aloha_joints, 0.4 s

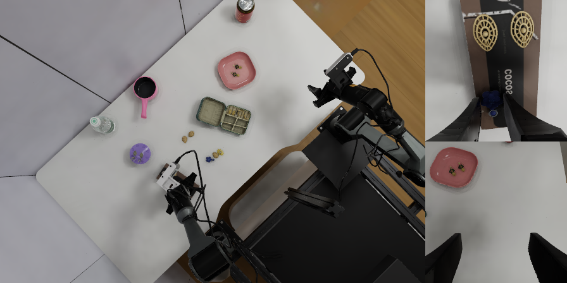R joints 0 30 -32 -1 55 1, 172 -305 230, 63 0 -78, -1 -100 -1, 68. L joints -8 90 -35 2 39 -22, 217 274 51, 0 0 -100, 21 -98 0, 25. Camera 216 134 1436, 4 -5 -100, -69 -72 0
[-0.144, 1.565, -0.608, 0.037, 0.681, -0.386, 0.24, 0.008, 0.529, -0.551, -0.009, 0.958, 0.012, 0.64]

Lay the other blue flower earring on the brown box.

[-0.279, 1.538, -0.722, 0.029, 0.812, -0.670, 0.29, 0.008, 0.529, -0.551, -0.009, 0.958, 0.012, 0.65]
